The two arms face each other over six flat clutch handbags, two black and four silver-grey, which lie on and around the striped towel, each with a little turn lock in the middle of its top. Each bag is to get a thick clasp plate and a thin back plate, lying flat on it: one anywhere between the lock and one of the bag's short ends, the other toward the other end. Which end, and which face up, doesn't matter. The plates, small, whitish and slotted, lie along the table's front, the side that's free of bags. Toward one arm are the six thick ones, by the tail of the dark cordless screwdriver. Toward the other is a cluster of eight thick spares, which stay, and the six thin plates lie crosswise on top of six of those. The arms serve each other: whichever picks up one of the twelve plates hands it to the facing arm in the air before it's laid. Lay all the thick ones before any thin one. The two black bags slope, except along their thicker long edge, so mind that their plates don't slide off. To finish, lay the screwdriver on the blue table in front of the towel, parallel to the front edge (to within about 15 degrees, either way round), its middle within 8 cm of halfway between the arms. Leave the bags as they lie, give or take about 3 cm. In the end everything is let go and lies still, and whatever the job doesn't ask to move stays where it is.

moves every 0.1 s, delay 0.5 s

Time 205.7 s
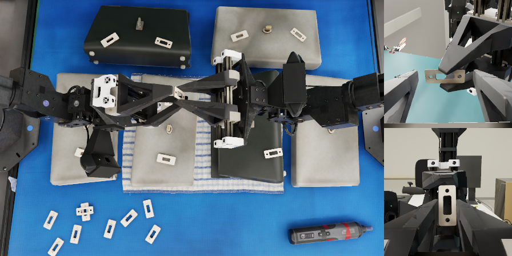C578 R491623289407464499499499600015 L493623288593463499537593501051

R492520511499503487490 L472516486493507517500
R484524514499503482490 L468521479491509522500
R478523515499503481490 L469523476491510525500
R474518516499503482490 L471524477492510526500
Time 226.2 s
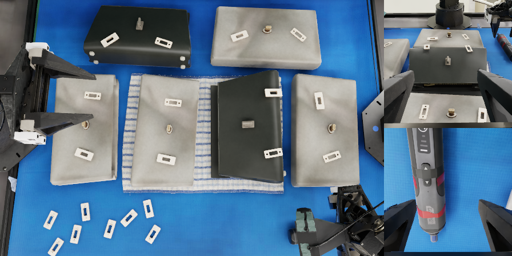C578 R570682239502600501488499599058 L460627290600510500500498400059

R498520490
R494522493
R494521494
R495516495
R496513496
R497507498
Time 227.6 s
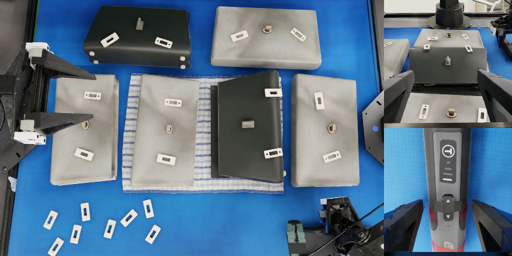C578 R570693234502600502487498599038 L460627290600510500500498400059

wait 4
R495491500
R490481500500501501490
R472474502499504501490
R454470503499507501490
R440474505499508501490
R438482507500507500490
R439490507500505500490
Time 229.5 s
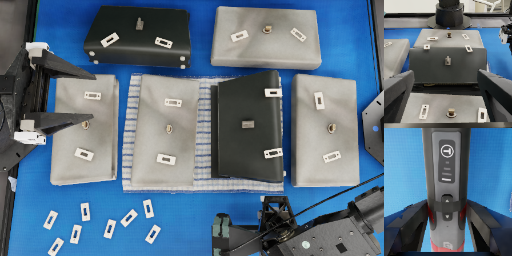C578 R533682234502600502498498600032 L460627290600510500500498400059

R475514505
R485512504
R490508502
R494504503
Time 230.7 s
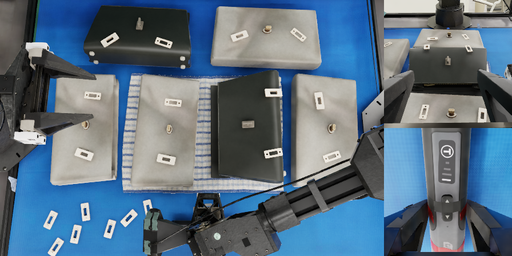C578 R506693235503600502499498600032 L460627290600510500500498400059

R498500503
R498499503
R497499503
R497499504
R498499503
R498500503
R498499503
R498500504
R498500503
R498499503
R497499503
R498499503
R498499503500500500528
R498499503499500500528
R498498503500500500519
R499498501
R501498499
hold
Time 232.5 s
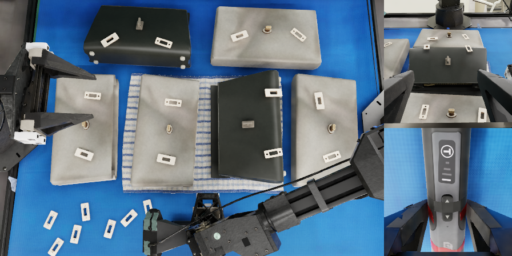C578 R505694235502600502498498600035 L460627290600510500500498400059

R501498498
R504484500
R507469502
R524448509
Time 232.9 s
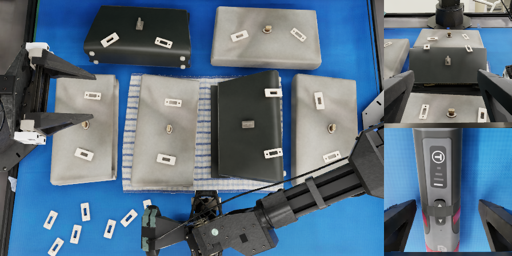C578 R505694236502600502499498600058 L460627290600510500500498400059

R539433517
R557436524
R567446529
R573458533
R575464534
R566474529
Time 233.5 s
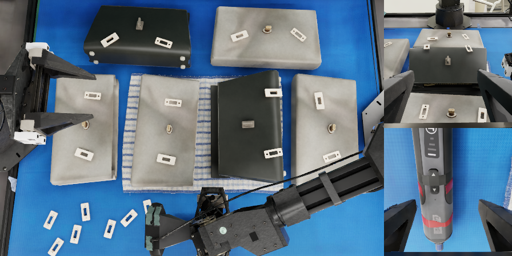C578 R509684239503600502499498600058 L460627290600510500500498400059

R555483524
R533494514
R517500506
R508504502
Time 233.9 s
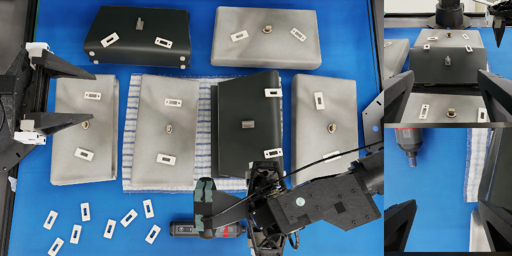C578 R531664249502600501499499600058 L460627290600510500500498400059

R506505501
R505505501
R504504501
R503503500
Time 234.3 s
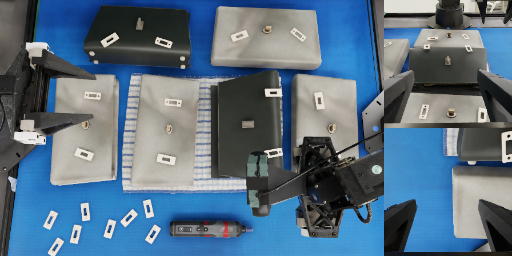C578 R546656256501600501499499600058 L460627290600510500500498400059

R502502500
R502502499
hold
hold
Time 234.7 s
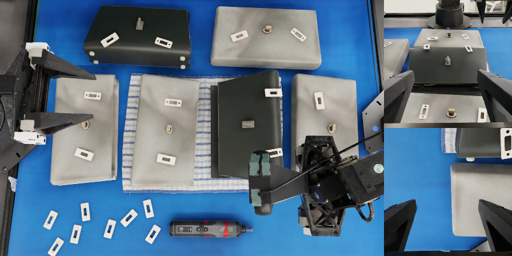C578 R547657256502600501499499600058 L460627290600510500500498400059

hold
hold
hold
hold
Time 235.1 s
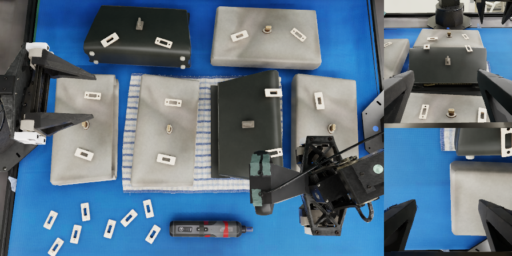C578 R548658257502600501499499600058 L460627290600510500500498400059

hold
hold
hold
hold
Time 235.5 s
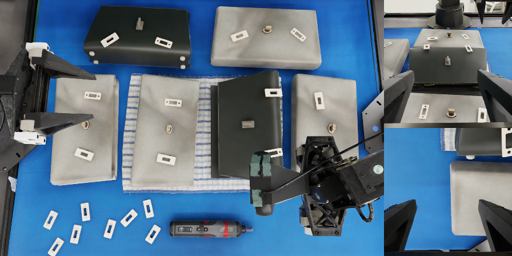C578 R548658256502600501499499600058 L460627290600510500500498400059

hold
hold
hold
hold
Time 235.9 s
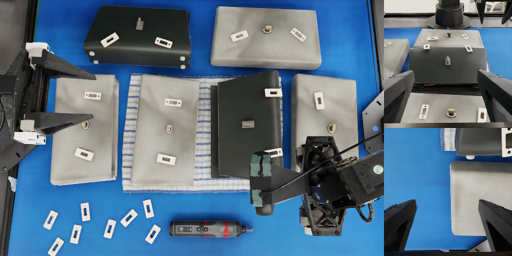C578 R548658256502600502499499600058 L460627290600510500500498400059

done
